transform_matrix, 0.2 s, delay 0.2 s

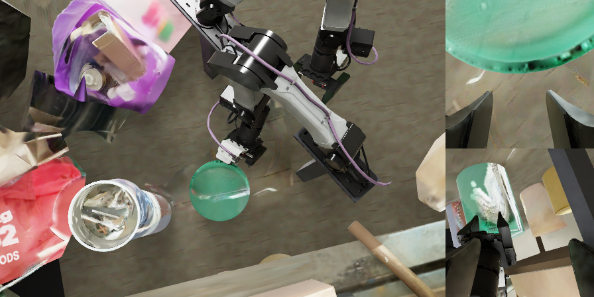R -81 72 268, 40 37 -84, -24 92 30, 87. L 148 74 173, 68 34 -66, 31 -94 -17, 54. Camera 288 155 1320, -10 -12 -99, -76 65 0
right matrix: -0.885 -0.241 0.398 -0.081 -0.085 0.924 0.372 0.072 -0.457 0.296 -0.839 0.268; gripper: 0.087
left matrix: 0.671 0.306 0.676 0.148 0.088 -0.937 0.337 0.074 0.736 -0.167 -0.656 0.173; gripper: 0.054

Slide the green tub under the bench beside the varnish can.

right matrix: -0.886 -0.241 0.396 -0.081 -0.085 0.924 0.372 0.072 -0.456 0.296 -0.839 0.268
left matrix: 0.545 0.436 0.716 0.165 0.271 -0.900 0.341 0.059 0.793 0.009 -0.609 0.135; gripper: 0.053
